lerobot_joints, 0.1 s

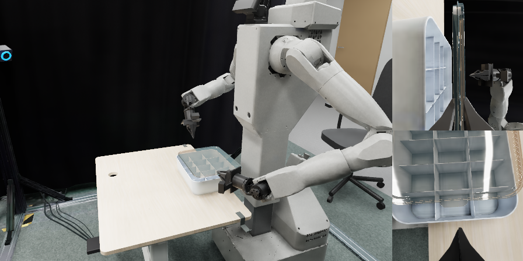R joints 27 -56 3 127 2 -24 63, 306 -218 167, 4 58 -82, 100 -6 1, 0. L joints -28 48 -22 -108 101 29 31, 307 129 120, 42 -91 -3, 0 -3 100, 8. Camera 778 1106 714, -32 -88 -34, -94 35 0
{"right_j1.pos": 26.7, "right_j2.pos": -56.0, "right_j3.pos": 3.5, "right_j4.pos": 127.2, "right_j5.pos": 2.1, "right_j6.pos": -24.2, "right_j7.pos": 63.1, "right_grip.pos": 0, "left_j1.pos": -28.2, "left_j2.pos": 48.1, "left_j3.pos": -21.6, "left_j4.pos": -107.9, "left_j5.pos": 100.9, "left_j6.pos": 29.3, "left_j7.pos": 31.4, "left_grip.pos": 9}

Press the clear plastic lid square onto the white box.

{"right_j1.pos": 26.7, "right_j2.pos": -56.0, "right_j3.pos": 3.5, "right_j4.pos": 127.2, "right_j5.pos": 2.1, "right_j6.pos": -24.2, "right_j7.pos": 63.1, "right_grip.pos": 0, "left_j1.pos": -28.2, "left_j2.pos": 47.8, "left_j3.pos": -21.8, "left_j4.pos": -107.9, "left_j5.pos": 100.7, "left_j6.pos": 29.0, "left_j7.pos": 31.0, "left_grip.pos": 0}
